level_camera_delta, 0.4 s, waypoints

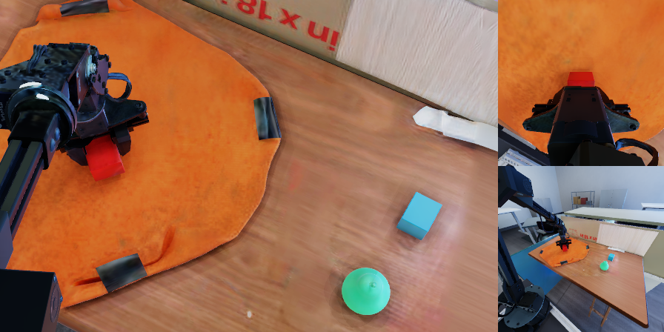R -138 719 290, -1 100 1, 95 1 32, 29. Camera 743, 0 94 35, 100 0 0

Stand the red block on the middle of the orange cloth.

R499509501500501500487
